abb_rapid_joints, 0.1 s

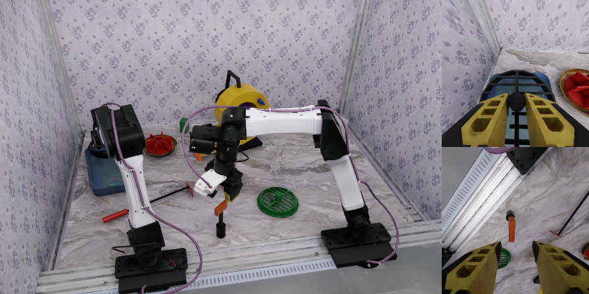R joints 76 114 109 -77 0 -60, 95 94 168, 4 12 -99, 69 71 11, 46. L joints 16 106 63 9 6 7, 497 444 126, 81 16 -56, 15 -99 -5, 22. Camera -735 226 941, 80 -13 -58, -16 -99 0
T_ROB_R: MoveAbsJ [76.4,113.9,109.1,-77.5,0.1,-60.3], vmax, fine, tool0;
T_ROB_R: g_MoveTo 45.7;
T_ROB_L: MoveAbsJ [15.5,106.0,63.2,9.0,5.7,7.2], vmax, fine, tool0;
T_ROB_L: g_MoveTo 21.7;

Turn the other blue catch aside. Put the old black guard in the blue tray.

T_ROB_R: MoveAbsJ [76.7,114.1,108.9,-78.0,-0.2,-60.4], vmax, fine, tool0;
T_ROB_R: g_MoveTo 46.5;
T_ROB_L: MoveAbsJ [15.9,109.7,64.1,9.8,9.3,6.3], vmax, fine, tool0;
T_ROB_L: g_MoveTo 0.0;
